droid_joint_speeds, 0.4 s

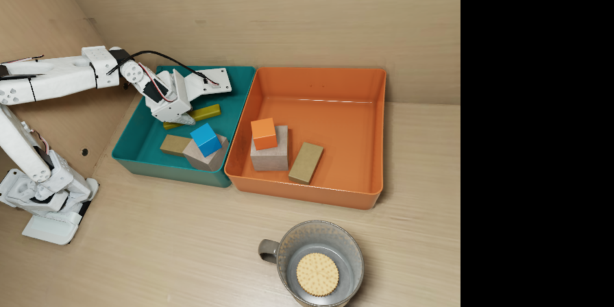R joints -53 11 17 45 63, 146 201 18, 19 20 -96, 41 -90 -11, 18. Camera 403 -91 402, -34 47 -82, 93 26 -24

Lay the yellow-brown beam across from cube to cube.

[0.03, -0.01, -0.14, 0.18, -0.01, 1.00]
